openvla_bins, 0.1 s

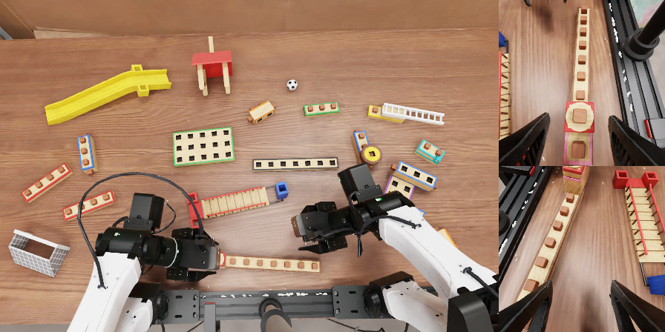R 116 157 797, -70 35 63, -21 -93 29, 53. L -83 202 768, 71 28 65, -6 94 -34, 58. Camera 872, -1 -34 -94

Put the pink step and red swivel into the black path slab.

128 128 128 128 128 128 152 129 128 129 128 128 128 164
